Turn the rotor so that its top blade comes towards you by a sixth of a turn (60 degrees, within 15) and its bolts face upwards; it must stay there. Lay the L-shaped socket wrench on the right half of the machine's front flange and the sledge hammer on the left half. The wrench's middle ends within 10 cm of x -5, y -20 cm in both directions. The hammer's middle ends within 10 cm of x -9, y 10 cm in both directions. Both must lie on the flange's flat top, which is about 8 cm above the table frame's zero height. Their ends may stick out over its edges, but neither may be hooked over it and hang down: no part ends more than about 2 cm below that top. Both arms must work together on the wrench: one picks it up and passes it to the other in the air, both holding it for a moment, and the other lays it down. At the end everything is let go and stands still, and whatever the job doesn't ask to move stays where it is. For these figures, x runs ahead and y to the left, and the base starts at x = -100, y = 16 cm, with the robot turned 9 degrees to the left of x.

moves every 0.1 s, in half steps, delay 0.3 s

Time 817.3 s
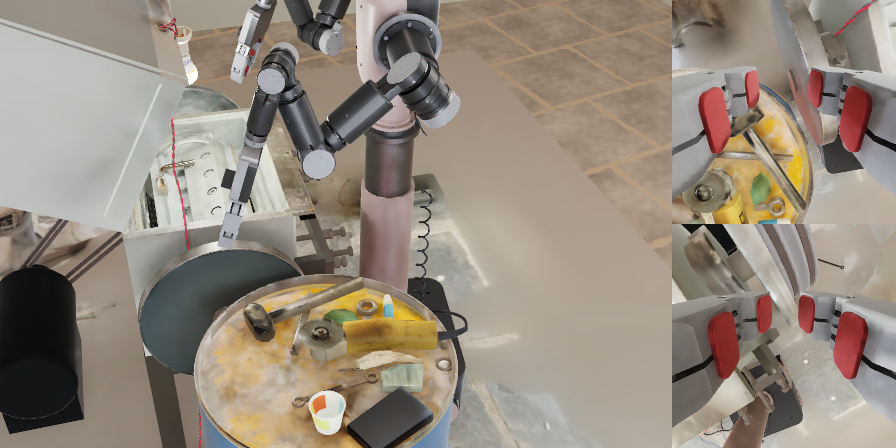C537 R420808847466594508534505594033e478766837 L435791625471596503510500599057e486747634 E490560

B497505479
B497505479
B498506479
B498506479
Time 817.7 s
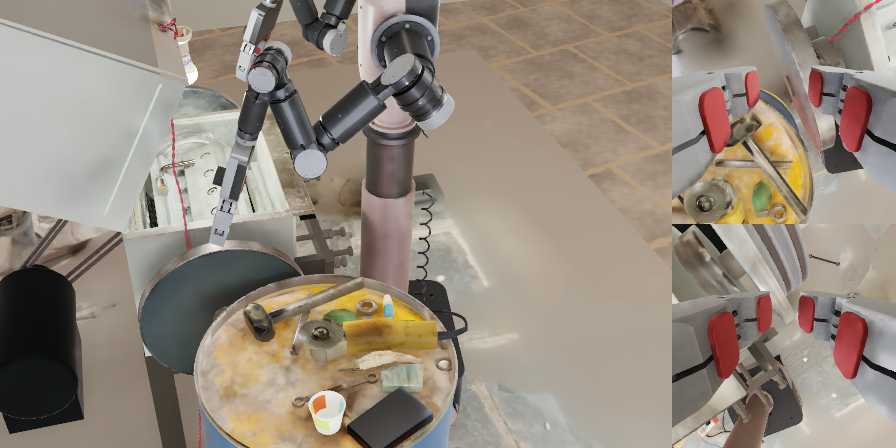C537 R424808850466594509538505592033e481766838 L430791627471596504514500599057e481747634 E490560

B498506479
B498506479
B498506479
B498506479
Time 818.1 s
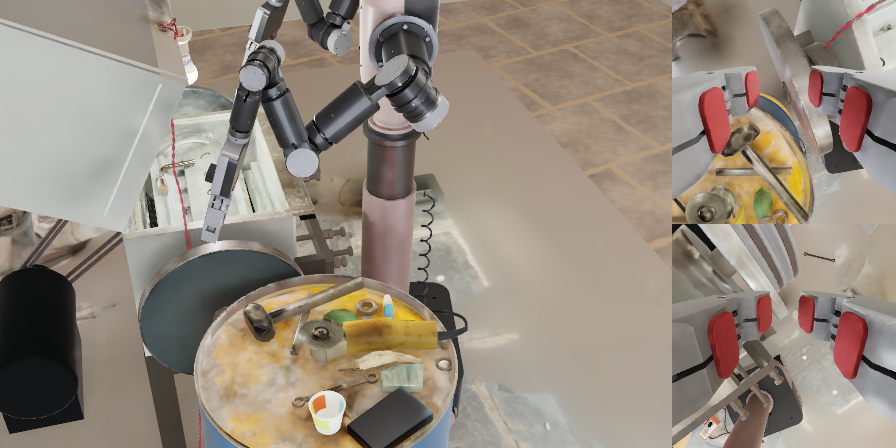C537 R428808853467594510541505591033e485766838 L426791630472596505518500598057e477747635 E490560

B498504485
B499503491
hold
hold
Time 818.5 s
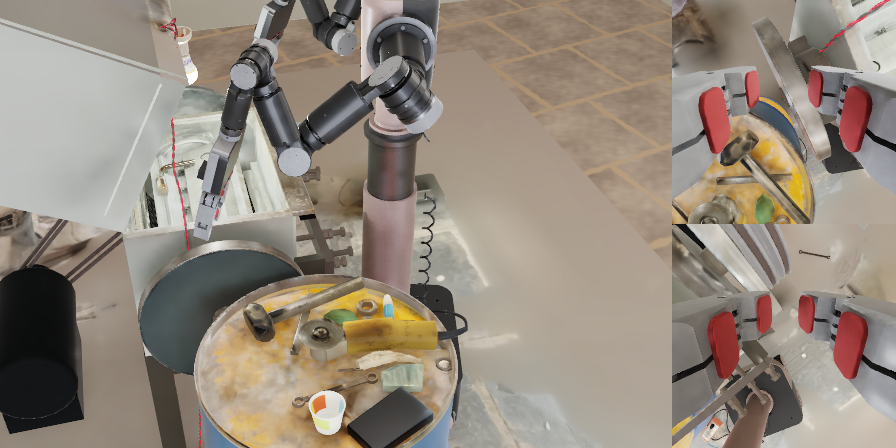C537 R433808856467594511545505589033e489766839 L421791633472596506522500598057e473747636 E490560

hold
hold
hold
E619490
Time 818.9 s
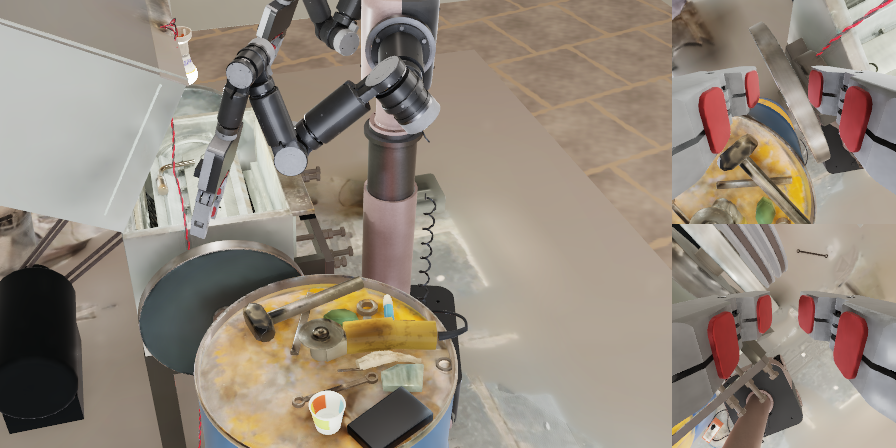C537 R434808857467594512546505589033e490766839 L420791634472596507523500597057e472747636 E490560

E619490
E572496
E518499
hold
hold
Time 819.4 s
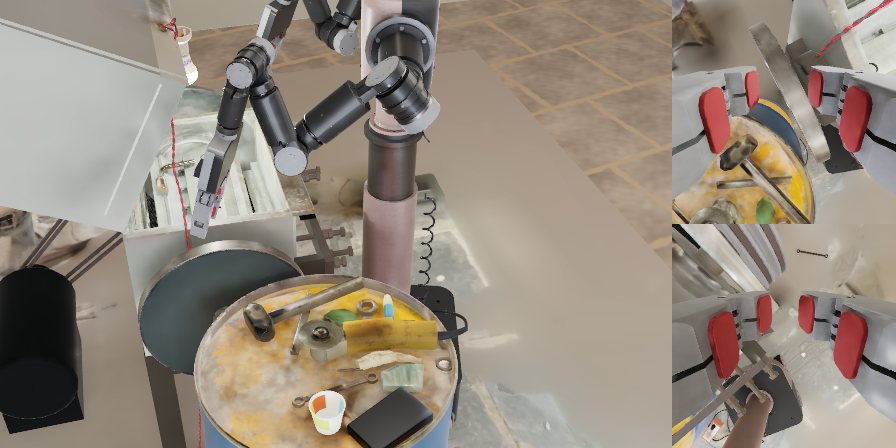C537 R434808857467594512546505589033e490766839 L420791634472596507523500597057e472747636 E511558

R496496489502496500500
R492494478502494500500
R489496475502494500500
R489496475502492500500
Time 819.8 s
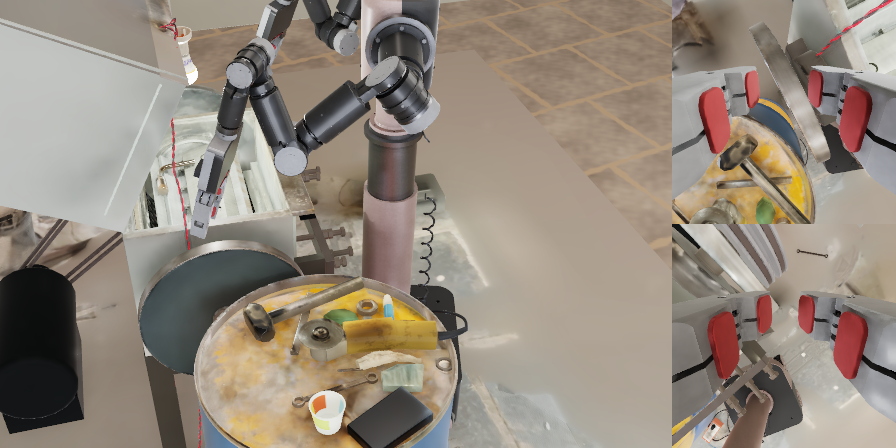C537 R434808857467594512546505589033e490766839 L420791634472596507523500597057e472747636 E514558

R489494475500492502500
R489494475500492502500
R491494476502492500500
R492496482
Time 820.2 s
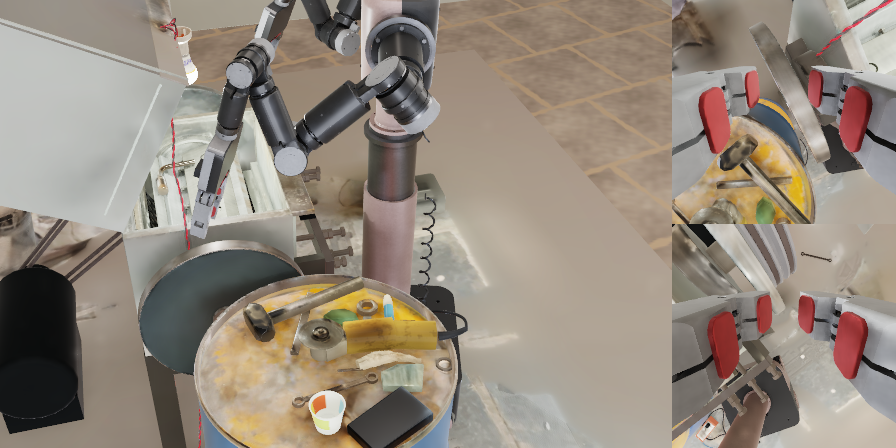C537 R432807851466593512541504591033e490766837 L420791634472596507523500597057e472747636 E514558

R492496482502496502500
R490494478502494502500
R489494475500492500500
R489496475500492500500
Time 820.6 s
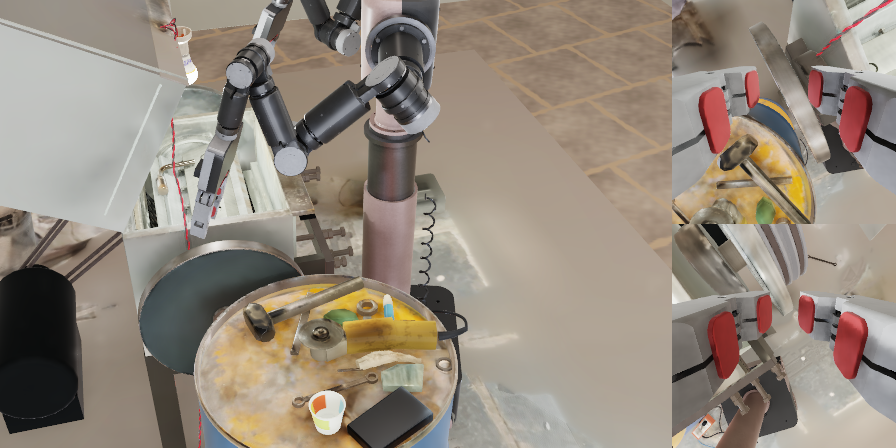C537 R430806847465593511536503593033e490765835 L420791634472596507523500597057e472747636 E514558

R489494475502492502500
R491494476502492502500e496498507
R491496476502492500500e494496509
R491496484
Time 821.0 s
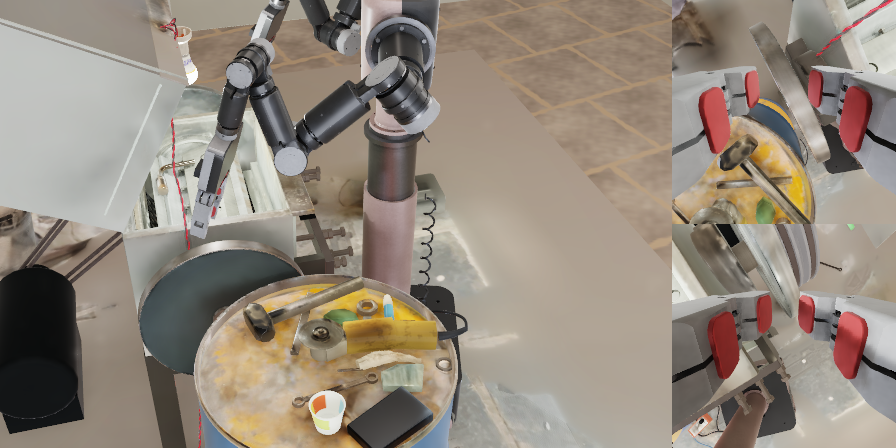C537 R427805841463592509531503595033e490764833 L420791634472596507523500597057e472747636 E514558

R492494482502496502500
R490494478502494502500
R489494475500492500500
R489496475500492500500e492494509
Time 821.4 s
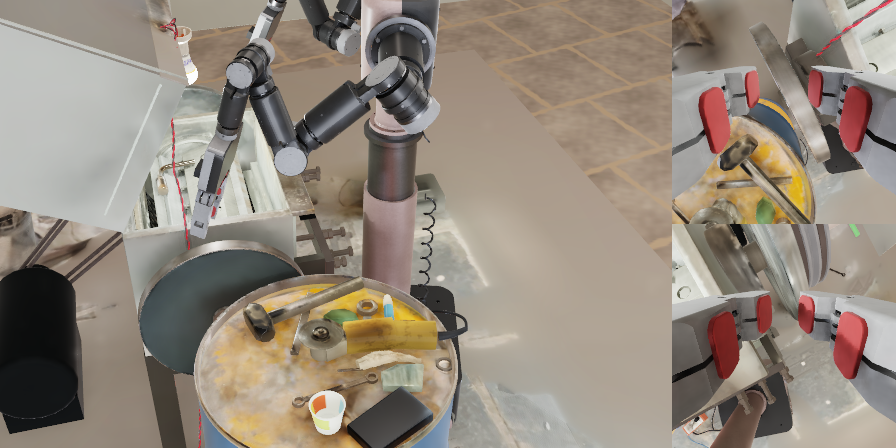C537 R425804837462592508526502596033e489764834 L420791634472596507523500597057e472747636 E514558

R489494475502492502500e494496511
R490494479504492503500
R488494477502494502500
R492496482500496500500
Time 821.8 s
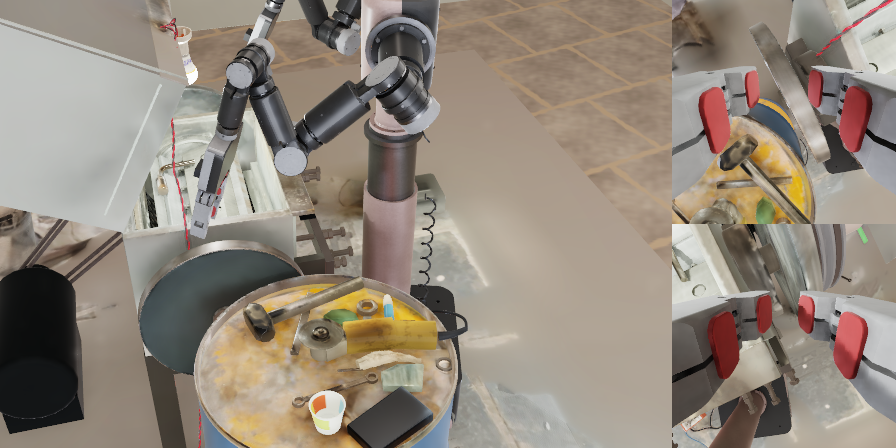C537 R423803831460592506521502598033e488763833 L420791634472596507523500597057e472747636 E514558

R494496482500494500500
R490494478502492502500e489492512
R489494475502492502500e488490516
R488494479502492500500
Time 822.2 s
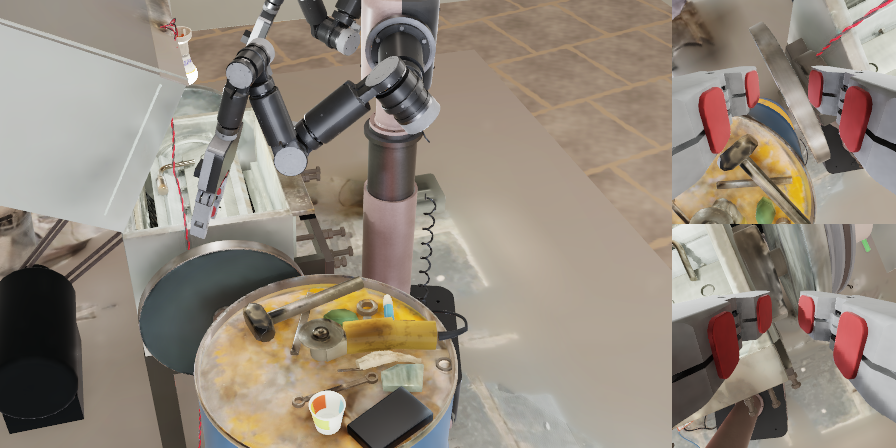C537 R421802827459591506516501599033e487762833 L420791634472596507523500597057e472747636 E514558

R488494477502494500500
R488494477502494502500
R489494475502492502500
R492496482e488488516
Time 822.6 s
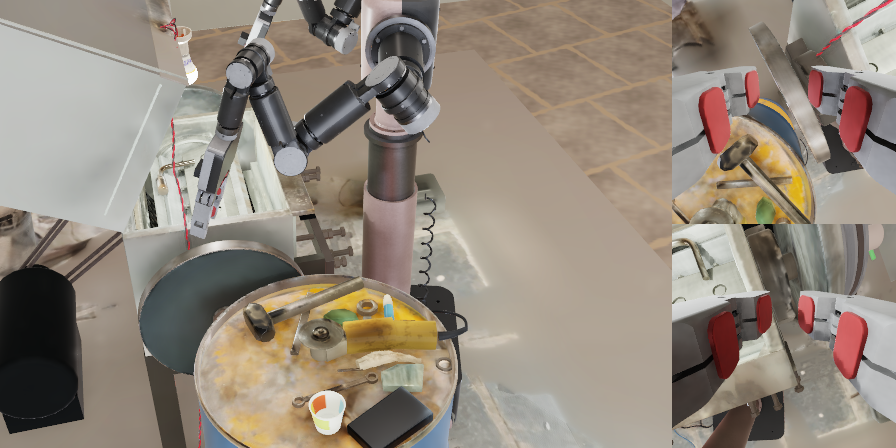C537 R419801821458591504510500599033e485760834 L420791634472596507523500597057e472747636 E514558

R489498483500496500500e487490522
R482500486502494502500
R483500482502494502500
R484502480500494502500
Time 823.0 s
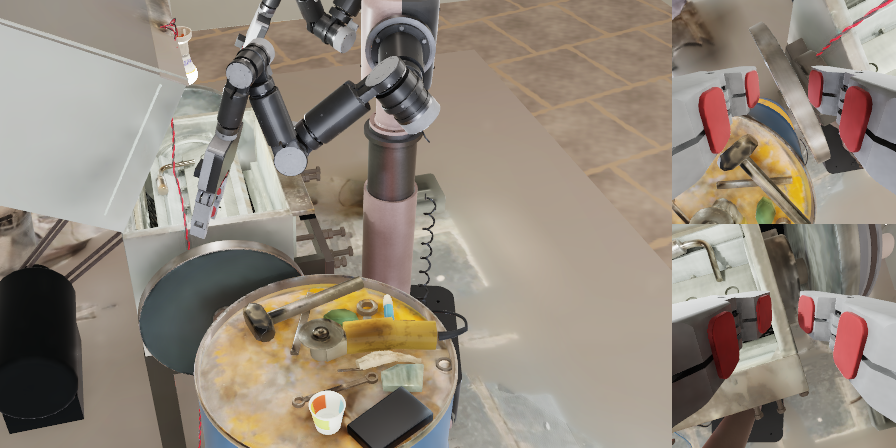C537 R416801816457590502506500600033e484759835 L420791634472596507523500597057e472747636 E514558

R482502480500494502500
R484502480500494502500e491490512
R484502480e489490514
R488500491502498500500
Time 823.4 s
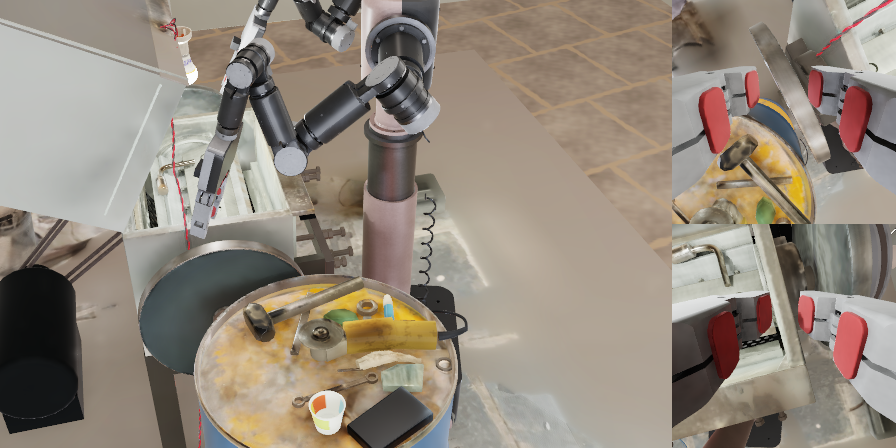C537 R413801812455589501501500600033e483758836 L420791634472596507523500597057e472747636 E514558

R488500487502496502500
R484502480500494502500
R484502480500494502500
R483500482500494502500
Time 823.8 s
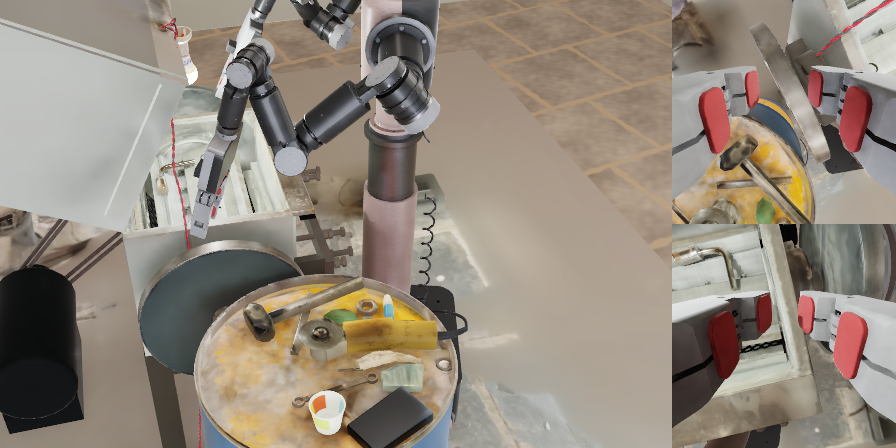C537 R410802809455589499499500600033e482756837 L420791634472596507523500597057e472747636 E514558

R484502480500494500500
R482502480500494502500
R482502480
R490500488500498500500e492490507
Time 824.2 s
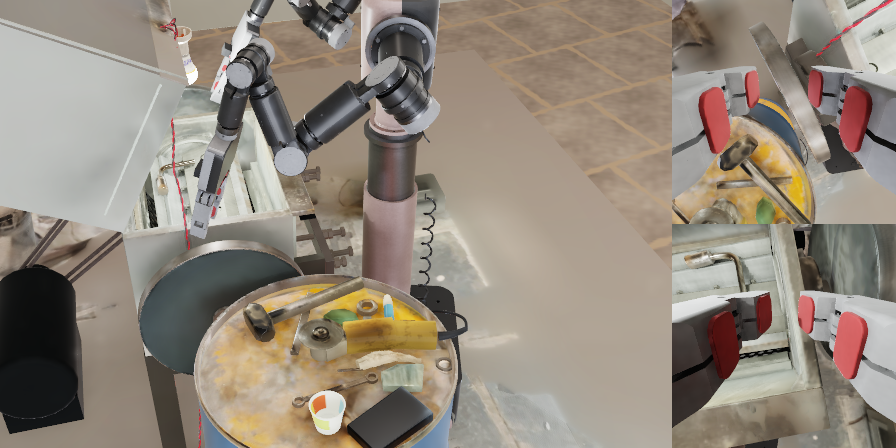C537 R406802804453588497494500600033e481756837 L420791634472596507523500597057e472747636 E514558

R488500487500496502500e492490511
R483502484502494502500
R484502480502494502500
R481500482500494502500
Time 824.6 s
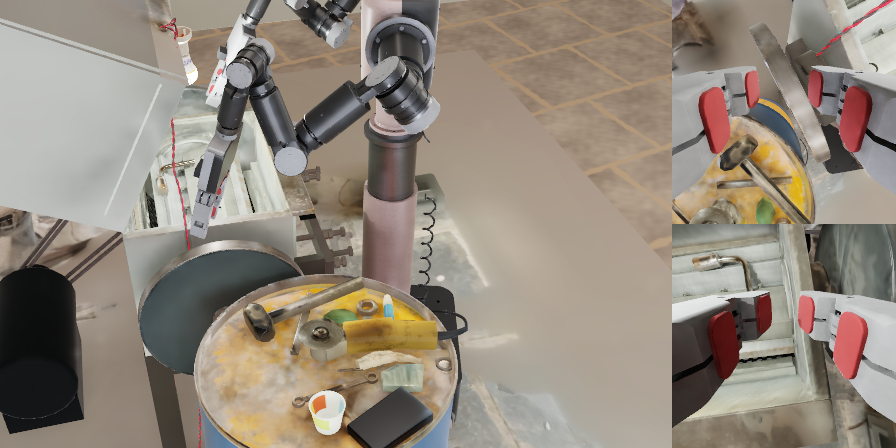C537 R403803799453588495490501599033e480754838 L420791634472596507523500597057e472747636 E514558

R482502480500494502500
R484502480500496502500
R484502480500494502500
R488500487
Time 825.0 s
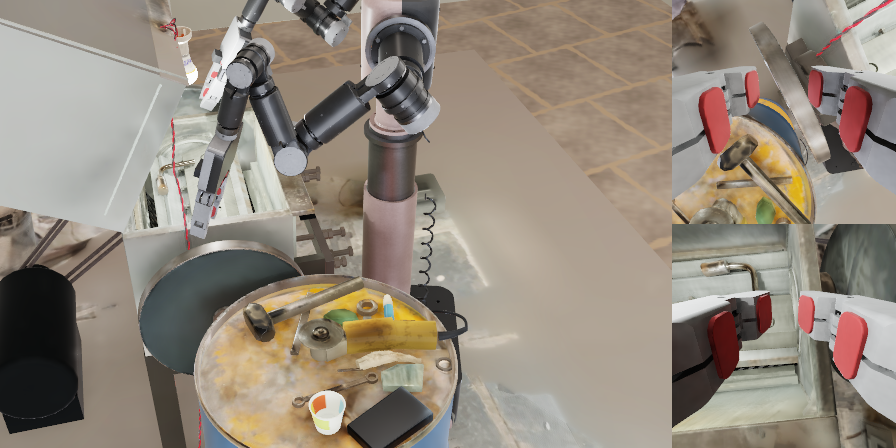C537 R399803796451587493486500599033e479752838 L420791634472596507523500597057e472747636 E514558

R488500487502498500500
R484502480500496502500
R484500480500494502500
R484502480502494502500
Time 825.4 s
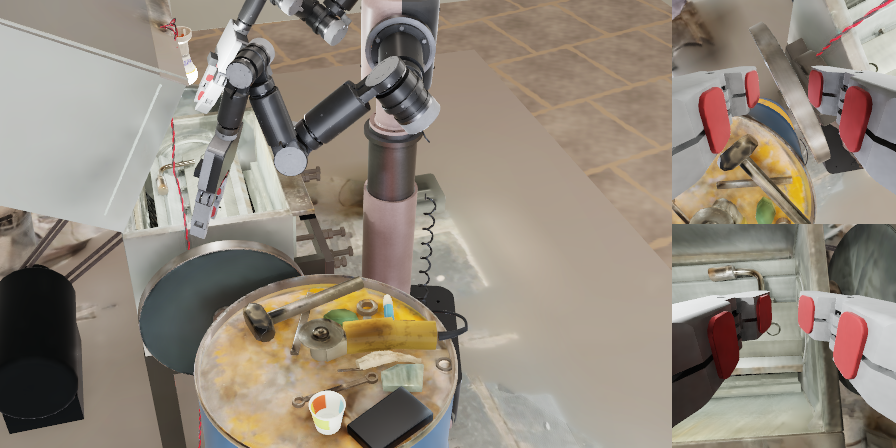C537 R396804792450586491483500598033e479752837 L420791634472596507523500597057e472747636 E514558

R482502480500494502500
R484502480500494502500
R484500480500494502500
R488500487
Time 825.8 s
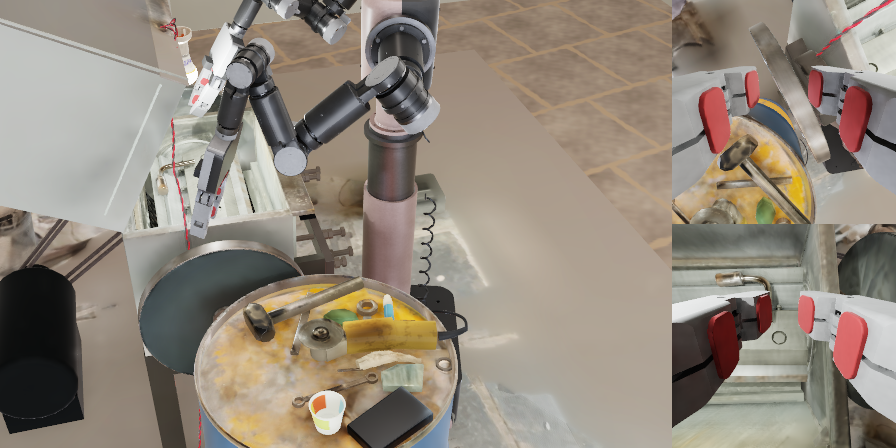C537 R392804788450586489479500598033e478750836 L420791634472596507523500597057e472747636 E514558

R489508494
R485516493500500502500
R485518493
R489516494
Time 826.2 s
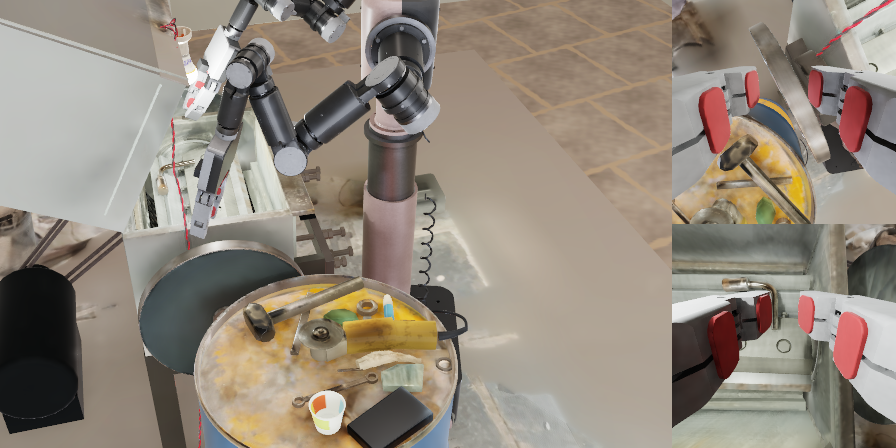C537 R389805784449585487475500597033e477748835 L420791634472596507523500597057e472747636 E514558

R489514496500500502500
R489512496
R495510497
R495508497500500502500
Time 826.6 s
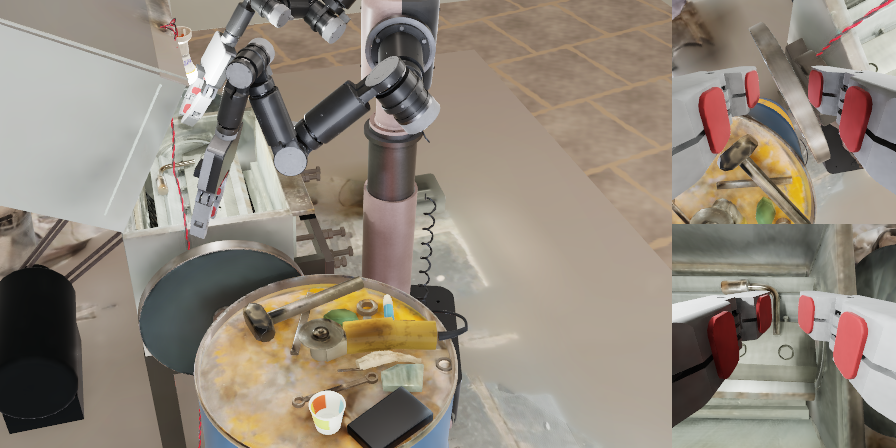C537 R386809782448584486475500597033e477748835 L420791634472596507523500597057e472747636 E514558

R493508496
R493510496
R493508496
R495506497500500502500
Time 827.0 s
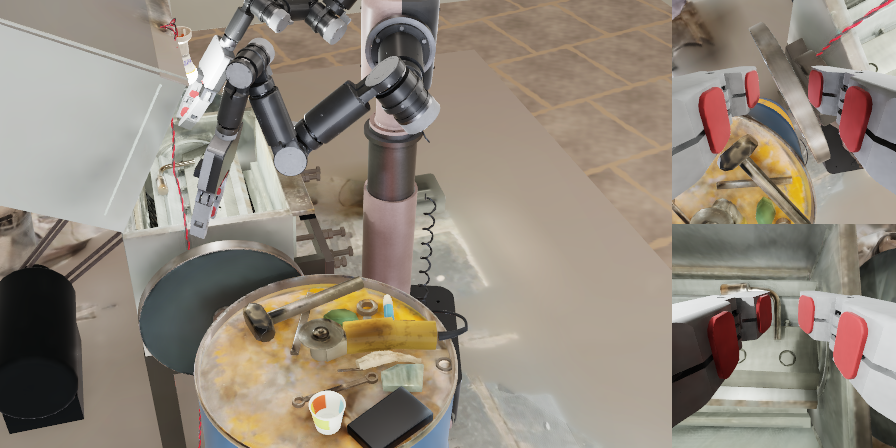C537 R384811781447584486474500597033e478749834 L420791634472596507523500597057e472747636 E514558

R495504497
R496506499
R496504499
R496504499
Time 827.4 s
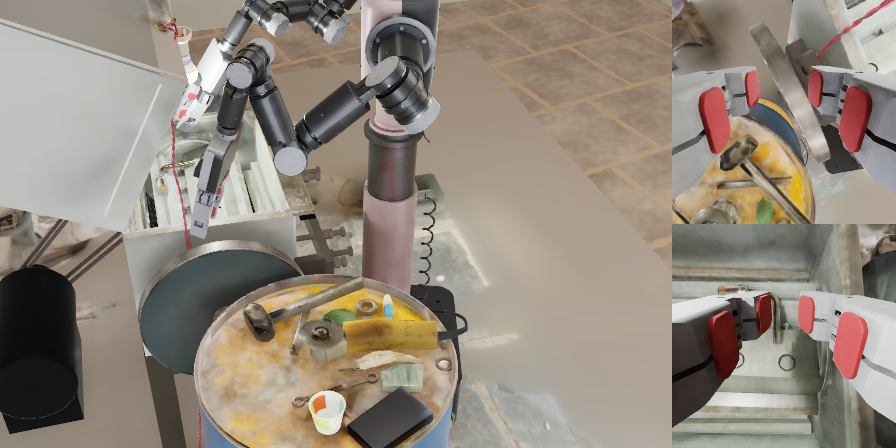C537 R382813780446583486475500597033e478749834 L420791634472596507523500597057e472747636 E514558

R496504499
R496502497
R498502498
R498502500500500502500
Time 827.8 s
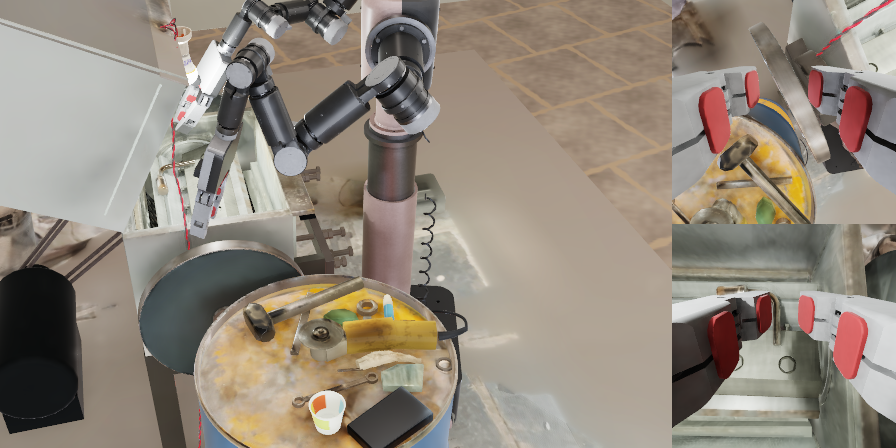C537 R382814780446583486475500597033e478749834 L420791634472596507523500597057e472747636 E514558

R496504499
R498504498
R498502498
R496502499
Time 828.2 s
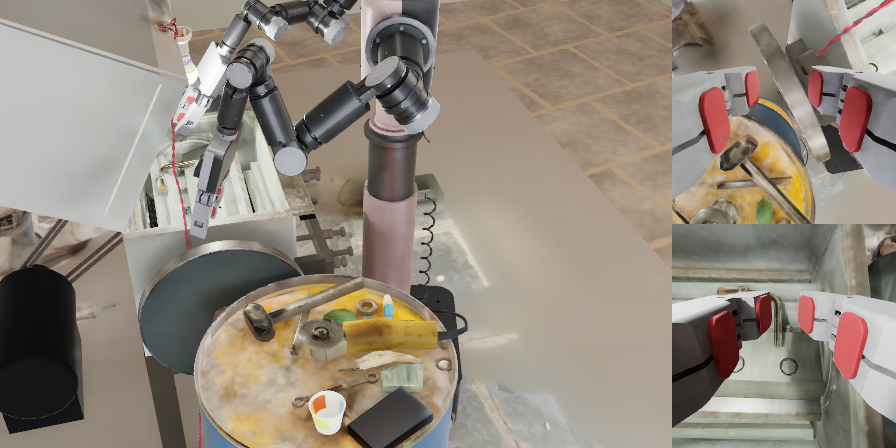C537 R381815780446583486474500597033e478750834 L420791634472596507523500597057e472747636 E514558

R496502499
R498502498
R498502498
R498502500
